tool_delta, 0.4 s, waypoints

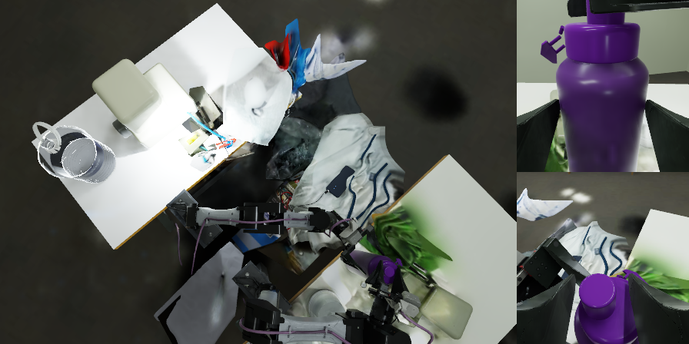R 381 957 -120, 40 8 91, 91 5 -40, 51. L 362 1046 -112, 59 -42 -69, -76 -1 -65, 82. Camera 1256, 0 99 17, 100 0 0

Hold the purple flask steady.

R505499500500501498501 L500500500500500500495
